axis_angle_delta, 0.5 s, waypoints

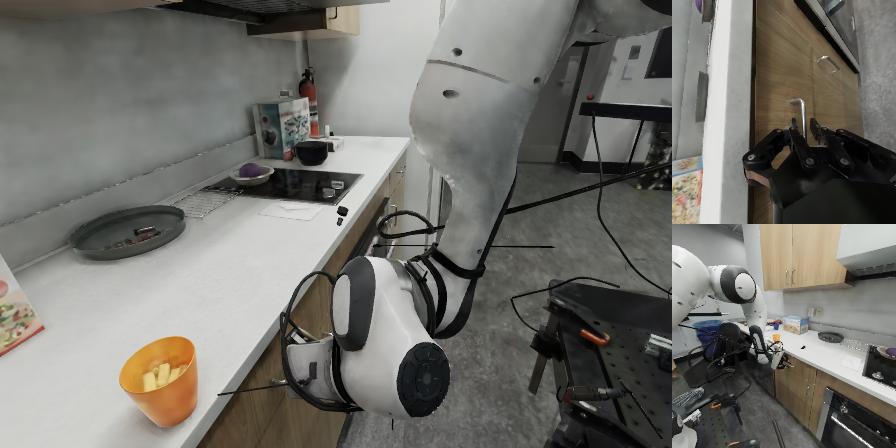R 640 100 86, 69 -39 -61, -67 -2 -75, 29. Camera 382 468 577, 37 -82 -44, -92 -40 -4

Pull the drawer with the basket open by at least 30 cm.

position: -0.1 0.0 0.0; rotation: -0.63 0.72 0.29 0.7; gripper: 0.0
